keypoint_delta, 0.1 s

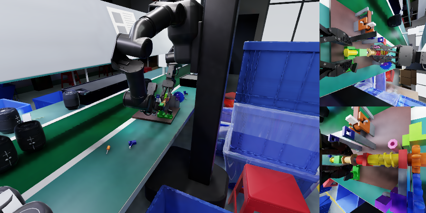R 35 423 1113, -24 88 -41, 94 9 -34, 21. L -5 431 999, 30 49 82, 94 0 -34, 42. Camera 533, 0 38 92, 100 0 0

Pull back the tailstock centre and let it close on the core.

R500500500519501493481498507 L499500498505501499497501502
